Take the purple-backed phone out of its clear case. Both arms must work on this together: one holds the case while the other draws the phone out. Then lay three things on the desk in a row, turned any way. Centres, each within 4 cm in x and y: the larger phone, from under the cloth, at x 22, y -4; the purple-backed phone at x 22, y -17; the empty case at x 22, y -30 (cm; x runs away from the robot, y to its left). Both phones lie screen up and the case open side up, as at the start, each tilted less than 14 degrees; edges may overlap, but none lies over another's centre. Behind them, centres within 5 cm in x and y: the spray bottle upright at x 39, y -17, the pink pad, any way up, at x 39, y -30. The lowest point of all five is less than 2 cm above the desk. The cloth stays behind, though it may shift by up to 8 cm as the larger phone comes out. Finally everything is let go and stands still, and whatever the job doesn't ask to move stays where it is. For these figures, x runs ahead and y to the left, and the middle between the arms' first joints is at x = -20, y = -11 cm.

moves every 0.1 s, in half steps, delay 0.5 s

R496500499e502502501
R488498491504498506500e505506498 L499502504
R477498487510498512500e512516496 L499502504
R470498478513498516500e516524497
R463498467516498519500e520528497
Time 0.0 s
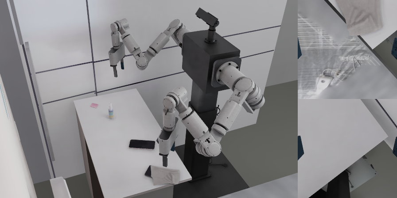C535 R447774721504600504537495593094e487738692 L521773519504600504538495592094e564738499

R459500455517496523500e524534498
R462502441516492525500e528538500
R467506426514490526500e532540501
R475510412509488527500e533542504
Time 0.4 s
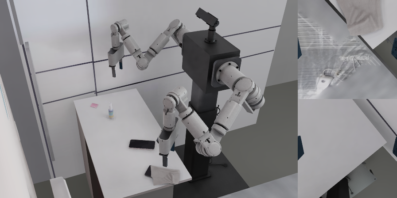C535 R443773719497599512539491592094e489742692 L521773520504600504538495592094e564738499

R486518399506486525500e536544507
R500524389504484525500e538542508
R517532385500482523500e539542510
R531538386496482518500e536540511
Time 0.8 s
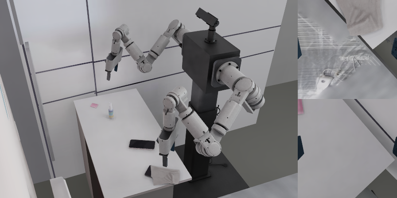C535 R435774710480595523539486591094e494749692 L521773520504600504538495592094e564738499

R544542393495482513500e533534510
R550542403494484511500e530530511
R554540418493486506500e526524510
R550534433494488504500e523520508
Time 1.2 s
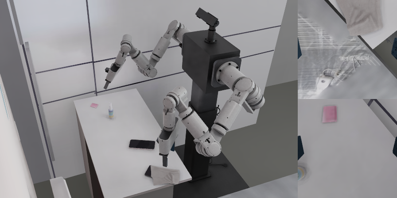C535 R433779685456587523532491594094e502759695 L521773520504600504538495592094e564738499

R541526451495490502500e517514506
R526516471496494499500e509508503
R509504486e503502499
R502498494
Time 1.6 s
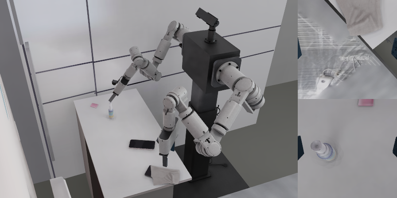C535 R443789665447584515522497597094e508766697 L521773520504600504538495592094e564738499

R501496496
R502496494
R502498494
R501498496
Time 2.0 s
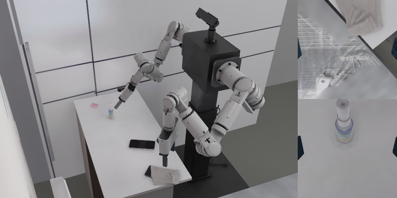C535 R449793659446584511518499598094e511768698 L521773520504600504538495592094e564738499

hold
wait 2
R492510499e500504504
R468538499502498501500e497510514
R448570502e495516526
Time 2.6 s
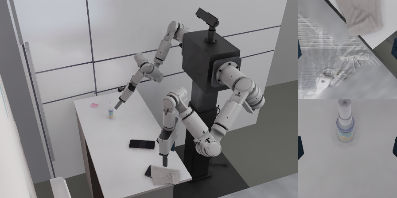C535 R449793658446584510518499598094e511769699 L521773520504600504538495592094e564738499

R442588508e493520530
R449584511498502499500e494516528
R467556509e496510518
R488522504e498504506
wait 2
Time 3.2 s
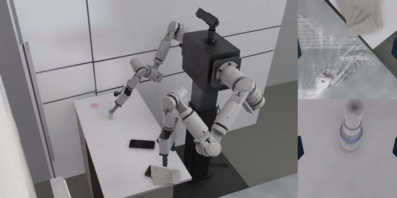C535 R439806658446583510517499599094e510771702 L521773520504600504538495592094e564738499

hold
hold
R500500500500500500460
R500500500500500500460
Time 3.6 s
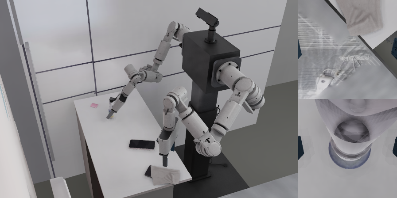C535 R435813660446584510518499598094e510773705 L521773520504600504538495592094e564738499

R500500500500500500460
R499500502500500500460
R500500500500500500467
R500500500500500500481
R500500500500500500493
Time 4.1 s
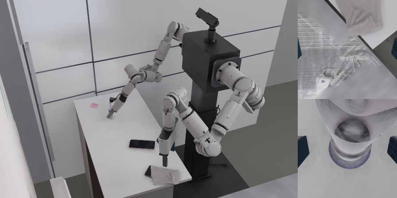C535 R435813659446584510518499598069e510773705 L521773520504600504538495592094e564738499

R500500500500500500493
R500500500500500500493
R500488500
R500476500
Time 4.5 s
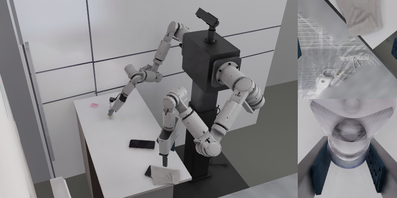C535 R435813659446584510518500598031e510772705 L521773520504600504538495592094e564738499

R500472500
R500472500e475486506
R498482499e473488509
R497492501
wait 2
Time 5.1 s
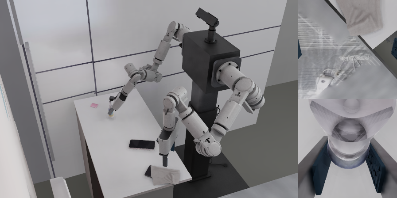C535 R435810660446584510518500598031e508771705 L521773520504600504538495592094e564738499

hold
R500502489500494500490e499498497
R494506464501480498490e496494494
R491510431504462495490e494486487
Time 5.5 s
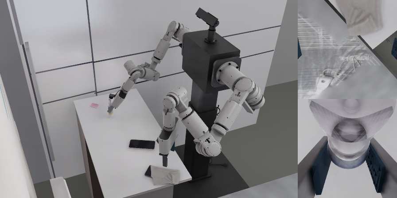C535 R435807659446584510518500598031e505770705 L521773520504600504538495592094e564738499

R493512404501448496490e491482484
R497510388499442497490e489480483
R502508384498442499490e488476481
R505502387497444501490e490476481
R508500403497452503490e492478482
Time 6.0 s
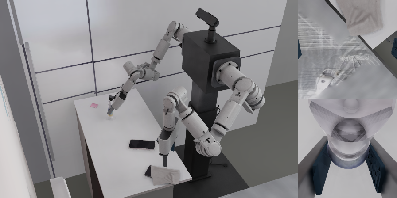C535 R435808654447585505506498600031e505769705 L521773520504600504538495592094e564738499

R509496424495466502490e494484487
R506496455496480500490e496490492
R502496484497492501490e499496497
hold
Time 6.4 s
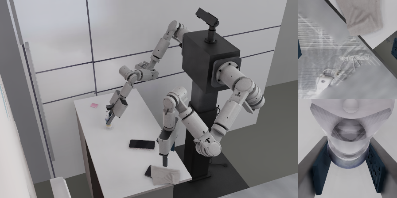C535 R434811627452585479457498590031e503765701 L521773520504600504538495592094e564738499

hold
hold
hold
R500510500
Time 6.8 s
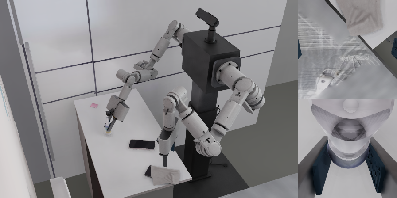C535 R436810617456584469443500582031e502762699 L521773520504600504538495592094e564738499

R500520500
R499518502
R499512502e486494510
R500506500e485494507
hold
R500500500500500500530
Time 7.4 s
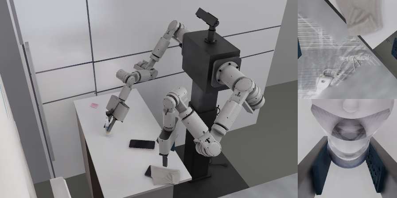C535 R436812616455584468442500582031e501762699 L521774520504600504538495592094e564738499

R500500500500500500530
R500500500500500500520
R500500500500500500507
hold
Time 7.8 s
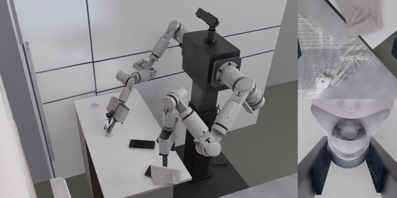C535 R435813616455584468442500582031e500762701 L521774520504600504538495592094e564738499

hold
hold
R509494505
R517486513
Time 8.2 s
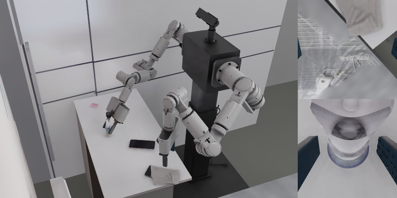C535 R435813616455584468442500582060e500763701 L521774520504600504538495592094e564738499

R519486513
R519486513
R519486513e486500516
R518486515e482498519
R507492509
R510492508
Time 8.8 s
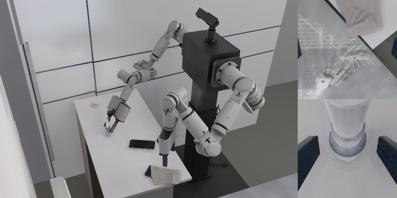C535 R438811618455584468442500582060e500764703 L521774520504600504538495592094e564738499

R517486513
R517484513
R519486513
R519486513e487496512
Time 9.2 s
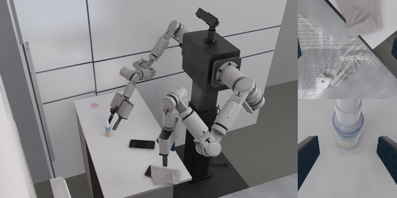C535 R442808621455584468442500582060e499765706 L521774520504600504538495592094e564738499

R519486513e485496512
R510490508
hold
hold
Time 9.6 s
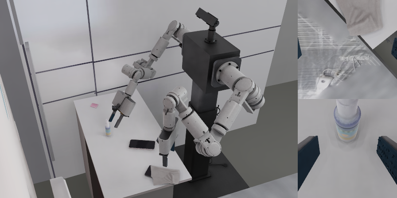C535 R445805623455584468442500582060e499766707 L521774520504600504538495592094e564738499

hold
hold
R486500510500506500500e499498497
R448498538498522499500e498500499
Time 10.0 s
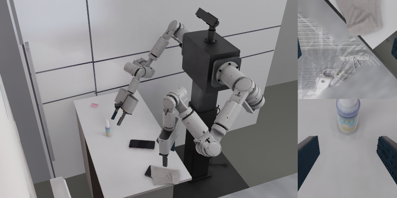C535 R448803625455584468442500582060e498766709 L521774520504600504538495592094e564738499

R403496579499542497500e497500503
R377496621499558497500e494500504
R372504655499566497500e494504511
R382514680500570496500e493506512
R407520688502568494500e491504512
R438520675504560495500e491504512
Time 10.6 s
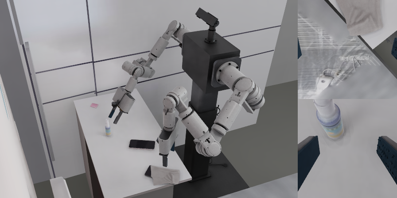C535 R437803633451584475457501590060e497766710 L521774520504600504538495592094e564738499

R463518642504548495500e494504511
R482512585501528496500e495502507
R495504532501510498500e499502504
R500502506
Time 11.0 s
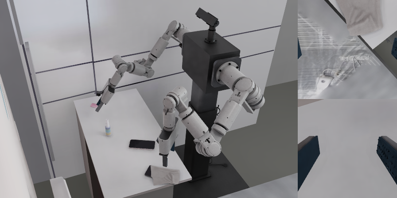C535 R411805671448585502508502600060e496767712 L521774520504600504538495592094e564738499

hold
hold
hold
R492522504e507506498
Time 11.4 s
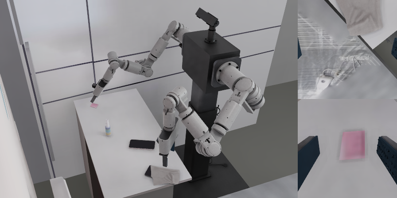C535 R406807691452586515531500595060e494767713 L521774520504600504538495592094e564738499

R480564514499502502500e517514495
R482572515e518514496
R493536506e508504496
R500506500
hold
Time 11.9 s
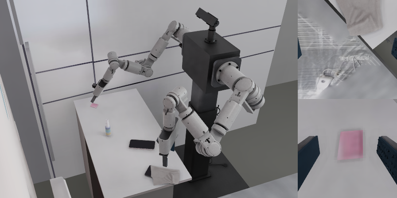C535 R405809691452586516531500595060e495768713 L521774520504600504538495592094e564738499

hold
hold
hold
R497506501
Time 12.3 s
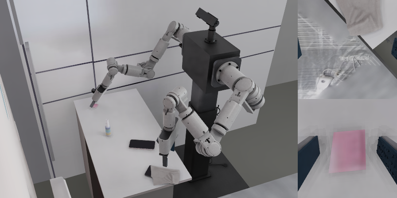C535 R404819693452586516532500595060e498770713 L521774520504600504538495592094e564738499

R497514501
R499512502
R500508500
R500508500
R500508500
R500504500500502500472
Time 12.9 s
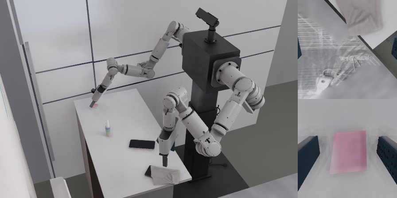C535 R403819693452586516531500595060e498770713 L521774520504600504538495592094e564738499

R500502500500502500472
R501500498500500500482
R500500500500500500494
R500500500500500500494
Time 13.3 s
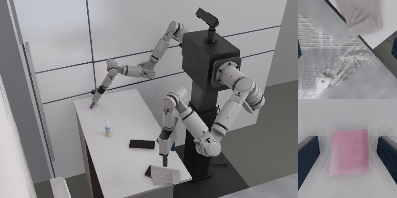C535 R403821693452586516531500595060e498770713 L521774520504600504538495592094e564738499

R501500498500500500494
R500488500500500500504
R500476500
R500474500
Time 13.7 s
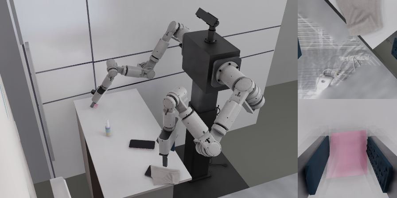C535 R403821694452586517532500595038e498770713 L521774520504600504538495592094e564738499

R500472500
R500472500
R500482500
R500494500
hold
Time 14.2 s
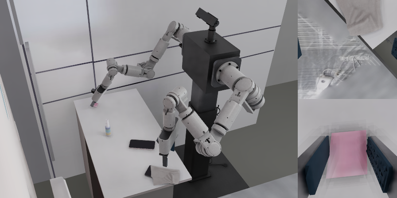C535 R403818694452586517533500595038e497769712 L521774520504600504538495592094e564738499

hold
hold
R503500492501496498500e501498498
R510506472501484496500e506502496
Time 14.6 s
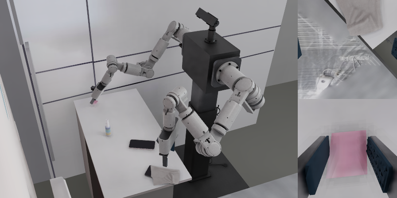C535 R403814694452586517533500595038e496768712 L521774520504600504538495592094e564738499

R519512447500470496500e514510497
R528518425500456496500e520514497
R538520409500448496500e525516494
R547516402499444497500e528518493
R552512400498442499500e530518494
R554508400496442500500e530516494
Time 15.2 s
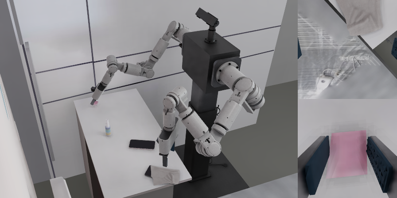C535 R404815690452587513524499597038e497769711 L521774520504600504538495592094e564738499

R553504409495448502500e527514495
R549500424497456503500e523512496
R538498444499466504500e518508496
R521498467497482503500e511506498
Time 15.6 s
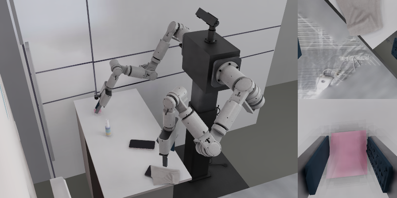C535 R414819667454588491477498597038e503772710 L521774520504600504538495592094e564738499

R509500488e506504500
hold
hold
hold
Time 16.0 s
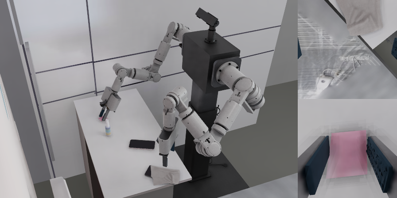C535 R424819651458587473445499583038e508775709 L521774520504600504538495592094e564738499

hold
R500506500
R500514500
R500510500
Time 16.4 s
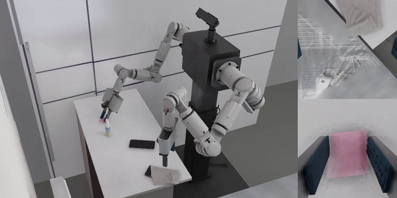C535 R426819649459586471443500582038e509776709 L521774520504600504538495592094e564738499

hold
R500500500500500500523
R500500500500500500523
R500500500500500500513
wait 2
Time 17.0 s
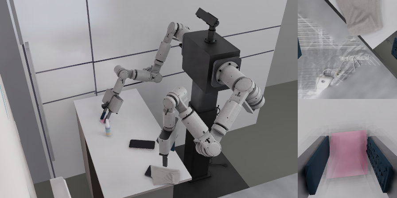C535 R426820649459586471443500582038e510776709 L521774520504600504538495592094e564738499

hold
hold
R500488500500500500533
R500476500500500500533
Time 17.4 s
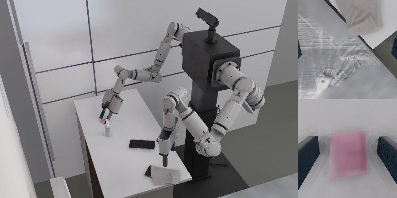C535 R426820649459586471443500582060e510776709 L521774520504600504538495592094e564738499

R500472500500500500522e479492511
R500472500500500500508e476492513
R497478501
R498478499
R500474500
R500472500
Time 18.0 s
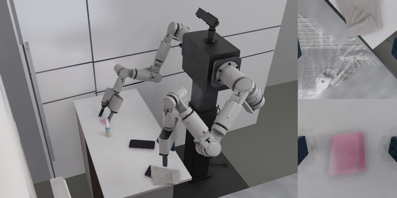C535 R426817649459586471443501582093e508775709 L521774520504600504538495592094e564738499

R499472502e481490506
R500478500e480490508
R499490502
hold
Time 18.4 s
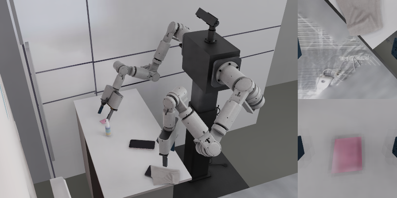C535 R426812649459586471442500582093e505773710 L521774520504600504538495592094e564738499

hold
hold
L497504503e499504504
L487518512497496501500e494512511
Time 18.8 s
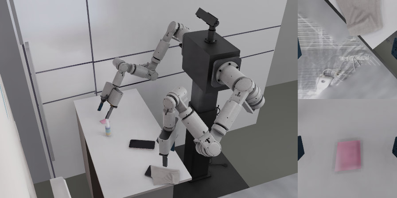C535 R426807649459586471443500582093e503772710 L521774520504600504538495592094e564738499

L476536525495492502500e488524521
L467552539495492502500e483536534
L457562552493490506500e481546546
L451570565494488511500e479554556
L448574579493488512500e483558564
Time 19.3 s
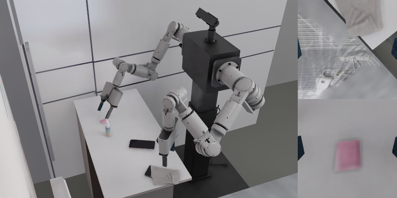C535 R426807649459586471443500582093e503772711 L520775521503600503537496593094e563741501

L446572593494488515500e484558573
L448564607498490518500e487560581
L449556615501490522500e492558585
L451544621504492525500e499554585
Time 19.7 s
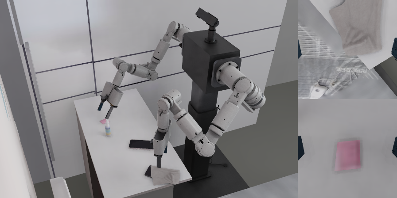C535 R426807649459586471443500582093e503772711 L511788531498600498529502596094e559749510

L456530625506492525500e503548584
L461514624507492526500e504540582
L466500615510494525500e508534576
L473492601511496521500e509528567
